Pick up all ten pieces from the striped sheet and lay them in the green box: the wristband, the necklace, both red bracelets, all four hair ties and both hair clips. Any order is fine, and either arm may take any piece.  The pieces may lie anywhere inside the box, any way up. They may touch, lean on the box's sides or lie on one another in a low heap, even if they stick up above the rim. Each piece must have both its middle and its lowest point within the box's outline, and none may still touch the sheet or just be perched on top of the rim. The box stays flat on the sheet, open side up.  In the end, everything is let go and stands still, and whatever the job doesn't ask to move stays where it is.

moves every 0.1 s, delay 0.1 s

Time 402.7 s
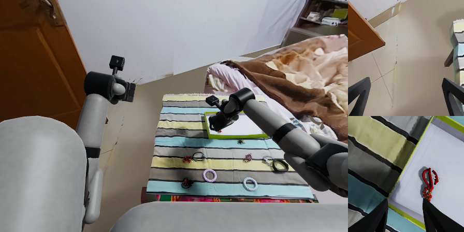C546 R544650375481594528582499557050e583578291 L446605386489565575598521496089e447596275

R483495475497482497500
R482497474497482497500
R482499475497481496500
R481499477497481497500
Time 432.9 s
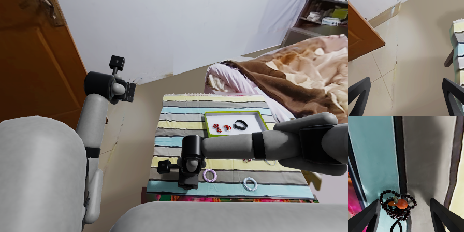C546 R513665320500600500510500599060e574567298 L446605386489565575598521496089e447596275

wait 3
R499501499500500500460
R499501499500500500460
R500500499500500500460
R500501499500500500465
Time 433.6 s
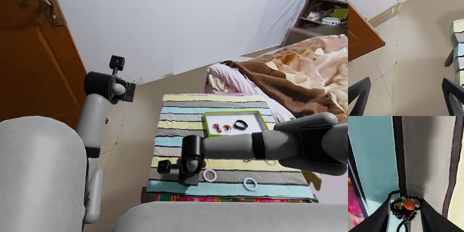C546 R513665320500600500510500599036e574567298 L446605386489565575598521496089e447596275

R499501499500500500465
R499501499499500500465
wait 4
R504488505500500500506
R508476511
R515475522502505502500
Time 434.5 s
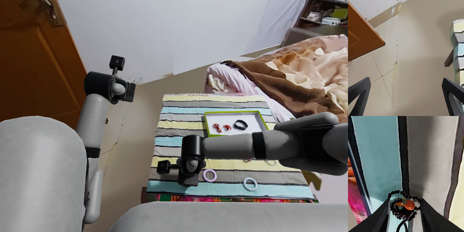C546 R512662320499600499509501600036e576565297 L446605386489565575598521496089e447596275

R523481531504511504500
R521490523504510503500
R519493522504510504500
R518491527505513507500
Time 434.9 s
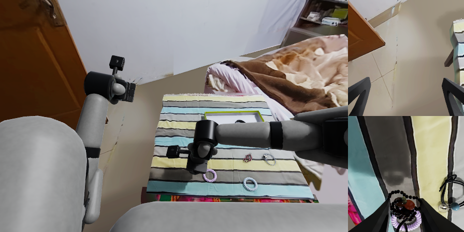C546 R520656330495600504523498597036e583561296 L446605386489565575598521496089e447596275

R514492524505511506500
R519497519504511504500
R517496523505513507500
R514495521505510505500
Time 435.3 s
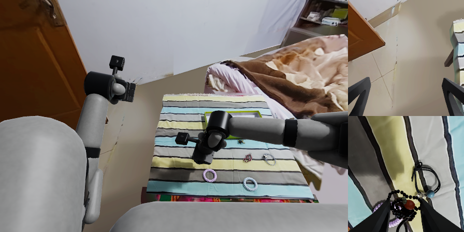C546 R525653340486598512540494592036e589561293 L446605386489565575598521496089e447596275

R519497522504511504500
R518496526505514507500
R515496523505511505500
R521500520504511504500
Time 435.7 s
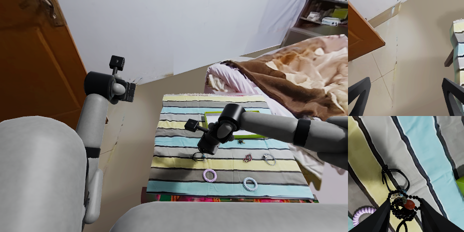C546 R532650350483596521554492584036e593562290 L446605386489565575598521496089e447596275

R519498526505513506500
R519498522504511504500
R520499522504511504500
R519499526505514506500
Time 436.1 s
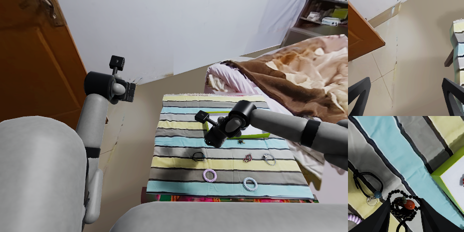C546 R538649360478593530568493573036e595564288 L446605386489565575598521496089e447596275

R519500521504511504500
R519501521504511504500
R520501527505514506500e500514494
R518500523505511504500e500513495
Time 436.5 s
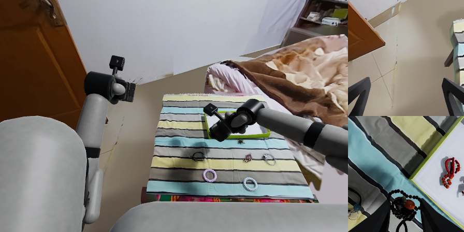C546 R546648369478590538579494560036e596567287 L446605386489565575598521496089e447596275

R514503519504510505500
R515504525505513507500
R516501522504512505500
R515503521504511504500
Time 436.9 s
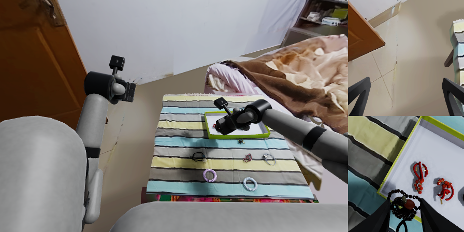C546 R554649378479586546588496548036e594571286 L446605386489565575598521496089e447596275

R512504524505512506500
R514505521504511505500
R509509514503506503500
R504512511502503502500
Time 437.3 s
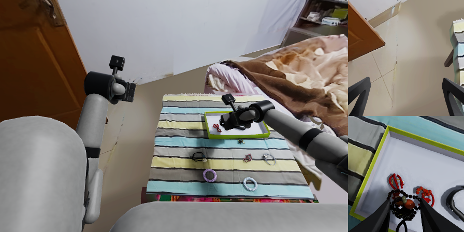C546 R559651386480582553593500536036e592574287 L446605386489565575598521496089e447596275

R503512509
R502508508
R501505508e492507502
R501504508e493507501
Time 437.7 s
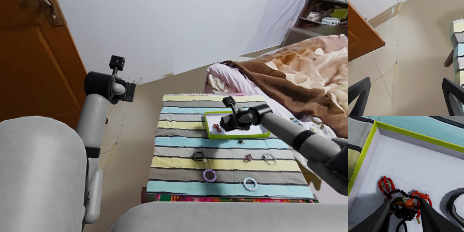C546 R560655388480582554594500535036e588576288 L446605386489565575598521496089e447596275

R501505506501501501500
R501508503
R502505505
R501502506
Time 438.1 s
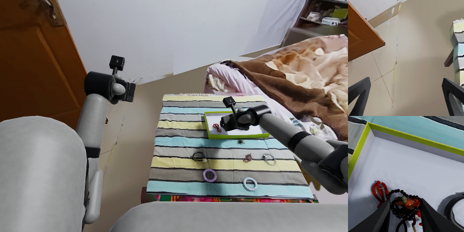C546 R561658389480582554594501534036e586577289 L446605386489565575598521496089e447596275

R500500505501501501514
R502500503501501501514
R502499502501501500508
R501498503
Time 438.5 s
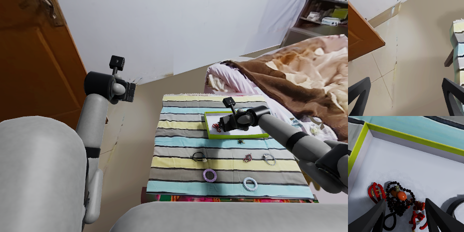C546 R561659390480582554594501534048e585577289 L446605386489565575598521496089e447596275

R502498503
R501498503
R501499502
hold
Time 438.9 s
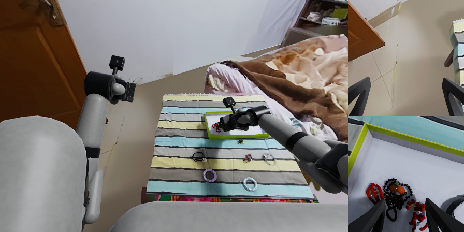C546 R561658390480581554594501533048e587577288 L446605386489565575598521496089e447596275

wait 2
R498489494
R495478487
R493482475496494498500
R495494465493489494500
R496500468494490495500
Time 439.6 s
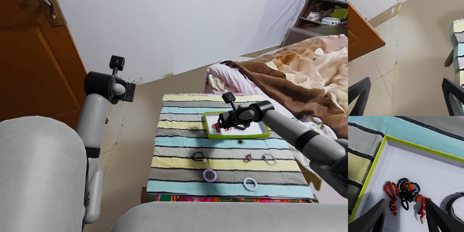C546 R557650383478583551592500540048e592575285 L446605386489565575598521496089e447596275

R494499470494491495523
R492499466493489494523
R491501470494490495512
R494499472495490496500
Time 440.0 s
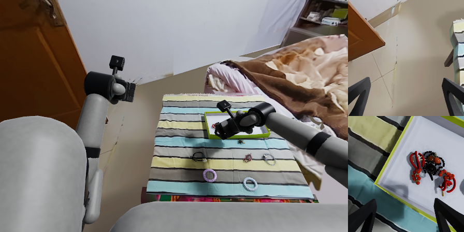C546 R552651371477588541586498552070e597572282 L446605386489565575598521496089e447596275

R492500467494489495500e510494493
R491502469494490495500e507497494
R491503470494490496500
R490506462492488495500
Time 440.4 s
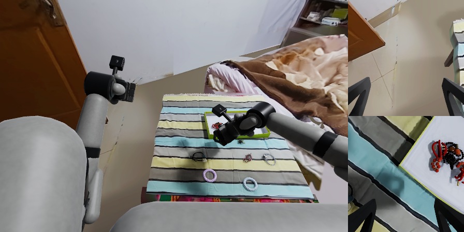C546 R548650360477592533578497563070e600569281 L446605386489565575598521496089e447596275

R492504468493490495500
R492500473495490496500
R491501468494488495500
R492504468493489495500
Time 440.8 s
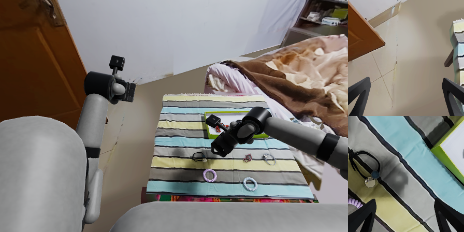C546 R544651347479595521567498574070e601567280 L446605386489565575598521496089e447596275

R492504470494490495500
R492502471495489495500
R490503470494490496500
R494504477496494497500
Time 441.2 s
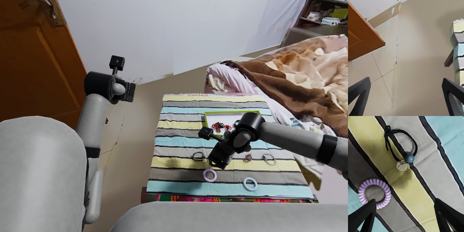C546 R540653335483598512556500583070e601565281 L446605386489565575598521496089e447596275

R494504482498497499500
R495505482498498499500
R497505484498498499500
R497506484498498499500
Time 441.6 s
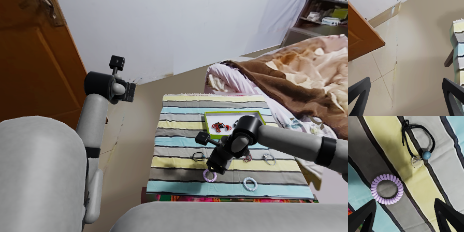C546 R538653331483598511553500585070e601566280 L446605386489565575598521496089e447596275

R497504487
R498504488498499499500
R498505487498498499500
R498505487
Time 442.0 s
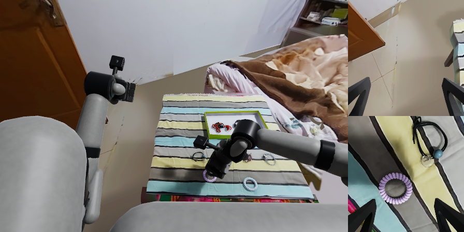C546 R537654328484598510552500585070e601567280 L446605386489565575598521496089e447596275

R498504489
R499502492
R500502494
R501502494
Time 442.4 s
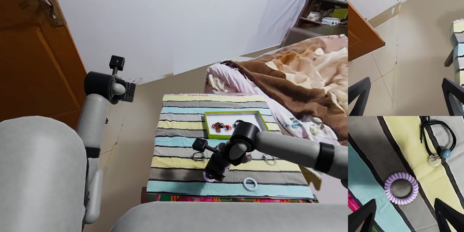C546 R536654327484598510552500586070e601567280 L446605386489565575598521496089e447596275

R501502494
R501502494
R502502496
R502502498
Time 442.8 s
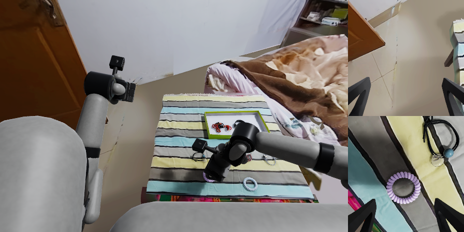C546 R536654326484598509551500586070e601567279 L446605386489565575598521496089e447596275

R501502499
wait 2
R499509499
R498515499
R497517500
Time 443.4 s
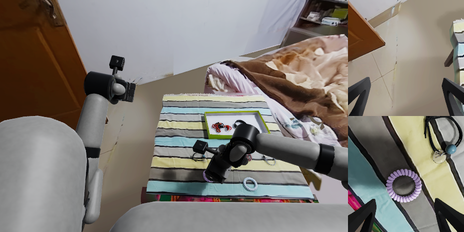C546 R538658325486599509552500585070e601568279 L446605386489565575598521496089e447596275

R493512501
R493509501499499501500
R494508500
R494507501
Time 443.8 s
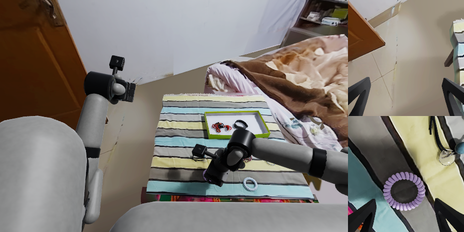C546 R537662325486599508551500586070e599570279 L446605386489565575598521496089e447596275

R496506501
R495507500
R495507501
R495505501500500502460
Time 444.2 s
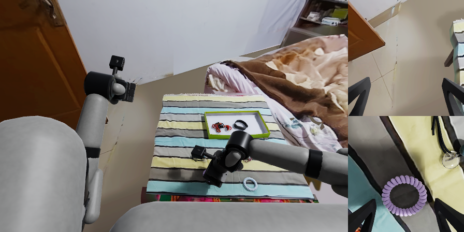C546 R536664325486599508551500586070e598571280 L446605386489565575598521496089e447596275

R495502501500500502460
R496501501500500501460
R497501502500500501465
R498502501500500501477
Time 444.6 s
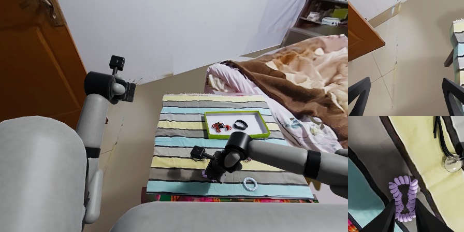C546 R536664326485599508551500586016e598571280 L446605386489565575598521496089e447596275

R499502500500500501485
R498502500500500501486
R499502500500500500486
R499501500500500500486
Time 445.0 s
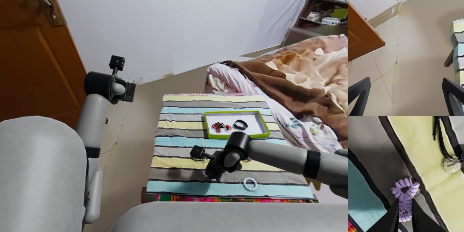C546 R535664326485599508551500586014e598571280 L446605386489565575598521496089e447596275

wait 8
R505490506500500500506
R511479512
R519476520501503501500
R526477530504506501500
R526480530505507502500
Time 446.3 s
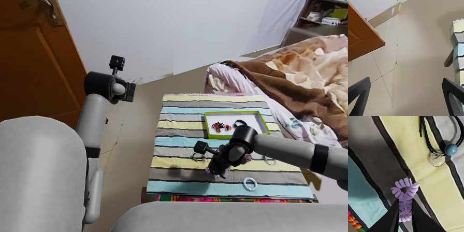C546 R541658331484598509555501584015e601567280 L446605386489565575598521496089e447596275

R513487517503504502500
R513489518504505503500
R517487524505507505500
R526485530506509504500
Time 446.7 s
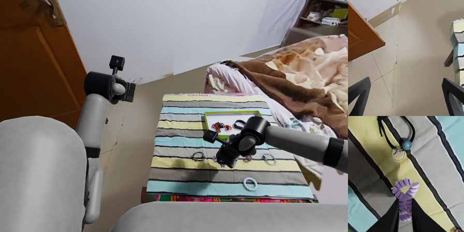C546 R547653340481597516561499579015e604564279 L446605386489565575598521496089e447596275

R517491517503506502500
R516492517503506502500
R519491523504508503500
R527488530505509503500
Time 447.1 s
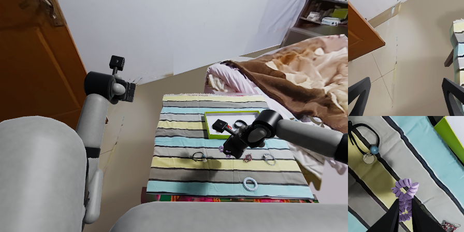C546 R554650348479595523569498572015e606561277 L446605386489565575598521496089e447596275

R518492518503505502500
R515493518503505503500
R519491525505508504500
R526489531506510503500
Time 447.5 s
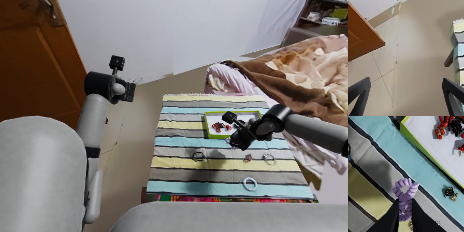C546 R562648357477593530576498565015e607561277 L446605386489565575598521496089e447596275

R516493518504506502500
R515495517503505503500
R519495523504507504500
R526492531506510503500
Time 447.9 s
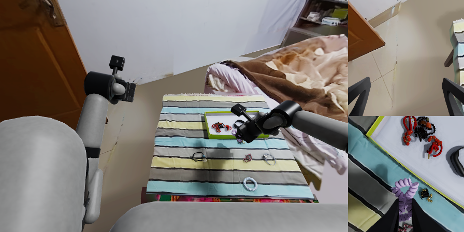C546 R571646365478590536582497557015e608561277 L446605386489565575598521496089e447596275

R513493519504505503500
R508497518503504504500
R516497525505507504500
R524496531506510504500
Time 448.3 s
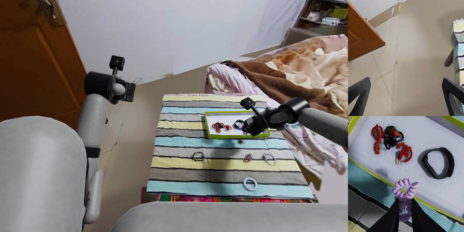C546 R579645373478587543588498548015e607562278 L446605386489565575598521496089e447596275

R512496519504505503500
R508502518504504503500
R513506525505507504500
R519508526505508504500
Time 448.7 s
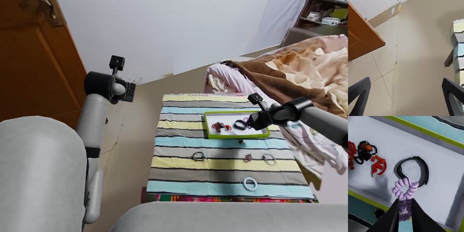C546 R588648383480584551593500537015e603566281 L446605386489565575598521496089e447596275

R510503518503504503500
R501506511502501502500
R499509510
R501509510502501501500
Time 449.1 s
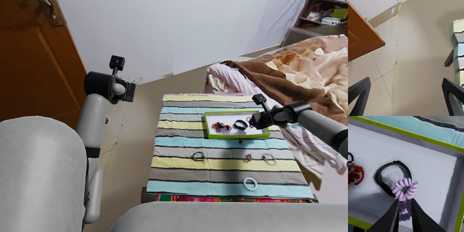C546 R591652386480583553594501535015e599569283 L446605386489565575598521496089e447596275

R500507508
R499503508
R499502507
R500501507
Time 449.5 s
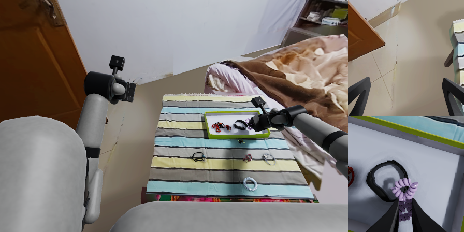C546 R591657387480583553594501534015e596571285 L446605386489565575598521496089e447596275

R500501508
R500501508
R499500507
R499497506502500501540
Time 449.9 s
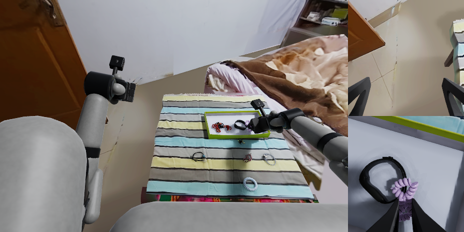C546 R592659387480582553594501534021e594572287 L446605386489565575598521496089e447596275

R499496505502500500540
R499495505502500500533
R499495505502500500513
R500496505501500500505
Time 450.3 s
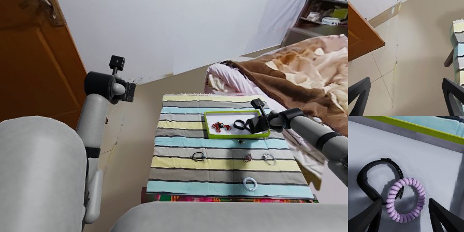C546 R592659388480582553594501534060e594572287 L446605386489565575598521496089e447596275

R500495505
R500496504
R500498502
R500498502
R501499502
R500500501
hold
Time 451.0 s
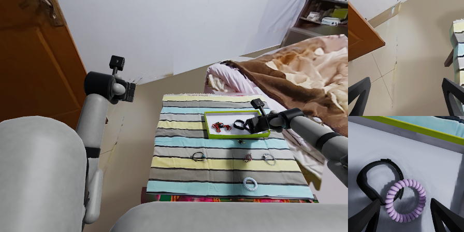C546 R592659388479582554594501534061e594572287 L446605386489565575598521496089e447596275

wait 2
R501490496
R502479491498499499500
R510480479492496494500
R516489468488494491500
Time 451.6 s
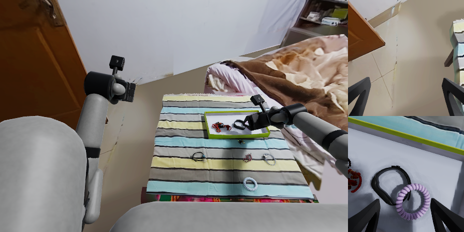C546 R591652383480586548592501538061e599567284 L446605386489565575598521496089e447596275

R515494465487493491514
R513497465487492492514
R512500464486492492507
R512501464486492492500
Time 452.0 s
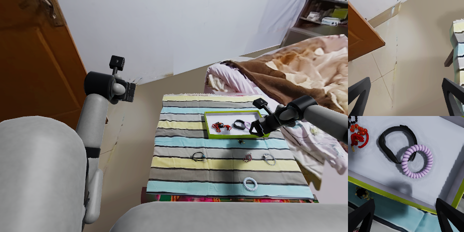C546 R594651371484594531588499547074e604560282 L446605386489565575598521496089e447596275

R512502465487492492500
R512502465487492492500
R511504466487493492500
R509503471489494493500
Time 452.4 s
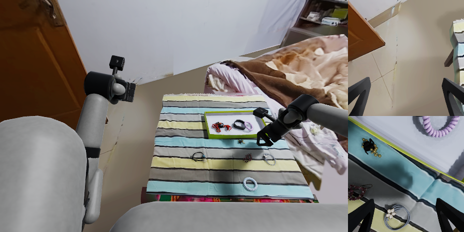C546 R598653356492599511582500558074e607555281 L446605386489565575598521496089e447596275

R507502478492495495500
R506503482495497497500
R507505484497499498500
R506507484497499498500
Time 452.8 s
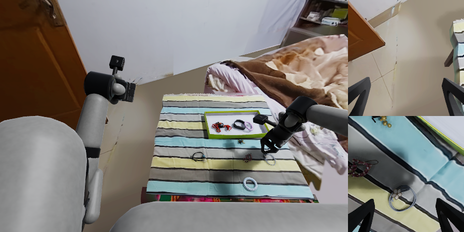C546 R599653350496600504578501562074e607553280 L446605386489565575598521496089e447596275

R506506486497499498500
R504506487497499498500
R505505489
R505505488
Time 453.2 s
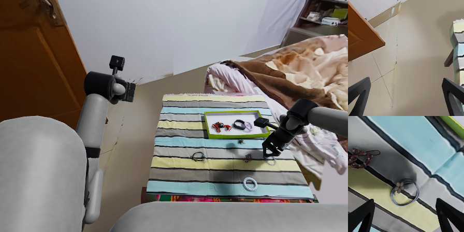C546 R600654347498600502578501563074e608552279 L446605386489565575598521496089e447596275

R505505488498500499500
R505507488497500498500
R502506491
R501504494
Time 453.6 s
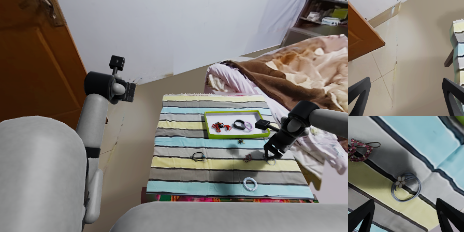C546 R601655345499600500577501563074e608552279 L446605386489565575598521496089e447596275

R502503495
R502503495
R502503495
R501503496
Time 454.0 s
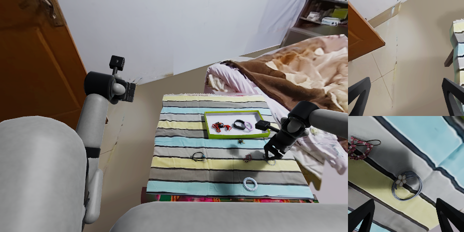C546 R601655344499600500578501563074e608552279 L446605386489565575598521496089e447596275

R501502498
R501502498
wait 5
R501504500500500500496
R502506500
